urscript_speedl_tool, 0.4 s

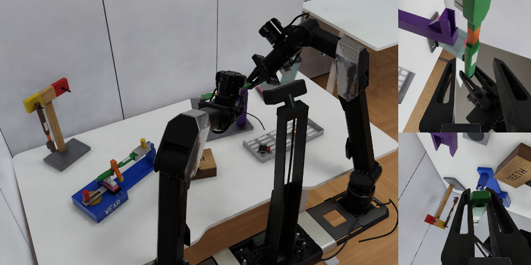R 149 699 1059, -61 79 7, 39 38 -84, 16. L 77 687 1000, 9 34 94, -15 -93 35, 38. Camera 922, -1 65 76, 100 1 0

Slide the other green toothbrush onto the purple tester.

speedl(in_tool([0.000, 0.000, 0.000, 0.00, 0.00, 0.00]), a=5) # right
rq_move(255) # right
speedl(in_tool([-0.001, -0.002, 0.035, 0.00, 0.00, 0.00]), a=5) # left
rq_move(152) # left
